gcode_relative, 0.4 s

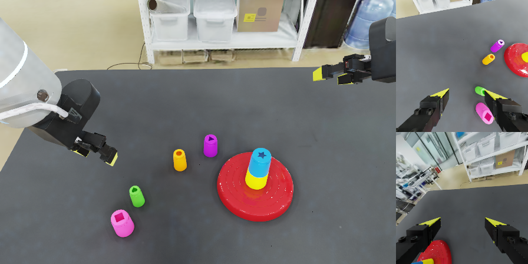R 694 -257 189, 53 53 -66, 34 -85 -40, 85. L 523 242 139, 19 -21 -96, -41 -91 11, 66. Camera 181 30 592, 66 2 -75, 0 -100 -2

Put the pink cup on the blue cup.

T2 G91 G1 X-68.9 Y-25.1 Z-29.0 A9.0 B8.3 C-4.8 S66.3
